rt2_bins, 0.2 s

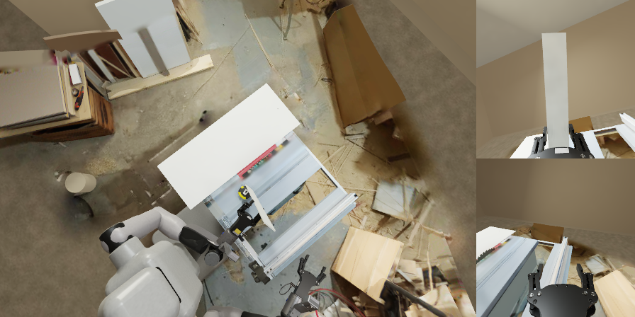R 469 -327 213, 93 25 -25, 26 -97 0, 70. L 427 -6 249, 97 16 19, 20 -94 -27, 46. Camera 410 89 1201, 9 10 -99, 78 -63 0

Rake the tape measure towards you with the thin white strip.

0 128 128 128 128 128 128 0 140 142 150 122 137 124 255
